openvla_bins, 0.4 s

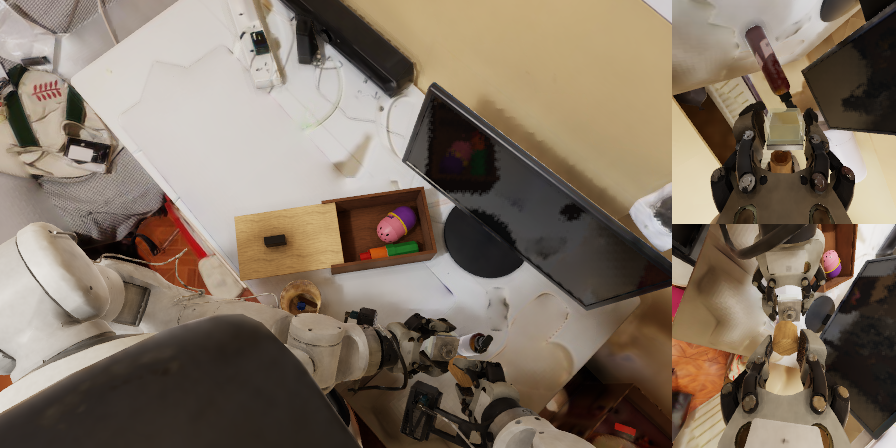R 193 223 784, -18 -21 96, 19 -97 -18, 35. L 180 197 874, 87 4 50, 15 -97 -18, 48. Camera 1041, 0 -27 -96

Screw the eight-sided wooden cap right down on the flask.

126 125 132 131 127 124 0 128 128 128 128 128 128 10
